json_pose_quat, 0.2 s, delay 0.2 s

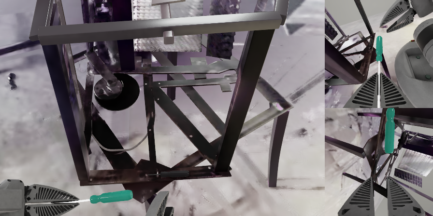R 346 3 646, 86 -25 -45, 51 23 83, 36. L 371 215 602, 24 -78 -58, -96 -8 -28, 4. Camera 52 17 1448, 56 -1 -83, -2 -100 0
{"right": {"position": [0.346, 0.003, 0.646], "rotation": [0.470, 0.575, 0.629, 0.232], "gripper": 0.036}, "left": {"position": [0.371, 0.215, 0.602], "rotation": [0.202, 0.610, -0.649, 0.409], "gripper": 0.004}}

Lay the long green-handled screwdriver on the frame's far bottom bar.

{"right": {"position": [0.338, 0.003, 0.653], "rotation": [0.490, 0.564, 0.623, 0.229]}, "left": {"position": [0.379, 0.154, 0.603], "rotation": [0.201, 0.612, -0.648, 0.406], "gripper": 0.000}}
